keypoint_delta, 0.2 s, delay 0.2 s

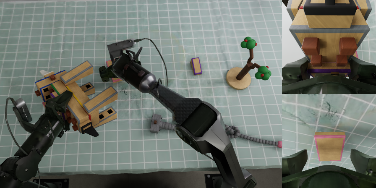R -83 779 418, -17 88 44, -94 -2 -33, 90. L -212 650 240, 33 34 88, -10 94 -33, 63. Camera 856, 0 93 38, 100 0 0

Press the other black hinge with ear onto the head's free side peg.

R495497502495494507505498508 L489490511459432540479513496
